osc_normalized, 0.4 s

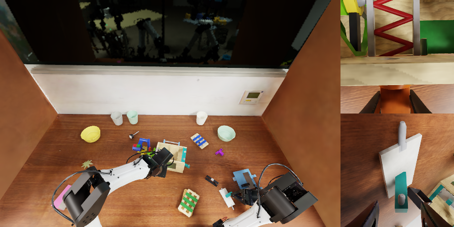R 174 -393 42, 27 68 -68, -27 74 62, 36. L 296 4 70, 37 -8 -92, -20 -98 0, 22. Camera -57 -32 886, 69 -3 -73, -1 -100 3

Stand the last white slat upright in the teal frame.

[0.029, 0.055, -0.059, 0.002, -0.004, -0.004, 0.22, 0.027, -0.009, 0.001, 0.000, 0.000, 0.000, 0.77]
